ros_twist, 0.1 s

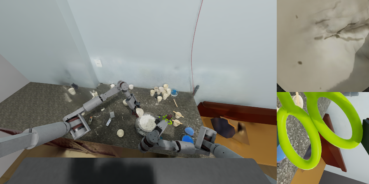R 431 -213 264, 65 -60 -46, 33 -32 89, 66. L 537 -7 167, -19 -40 -90, -95 31 6, 69. Base. Camera 115 1 878, 69 0 -73, 0 -100 0

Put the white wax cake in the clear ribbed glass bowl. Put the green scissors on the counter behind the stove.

right_twist: {linear: {x: 0.104, y: 0.067, z: 0.092}, angular: {x: -0.44, y: -0.42, z: 0.98}}
right_gripper: {position: 0.025}
left_twist: {linear: {x: -0.088, y: -0.172, z: 0.000}, angular: {x: 0.03, y: 0.02, z: 0.53}}
left_gripper: {position: 0.028}
cmd_vel: {linear: {x: 0.001, y: 0.000}, angular: {z: 0.01}}
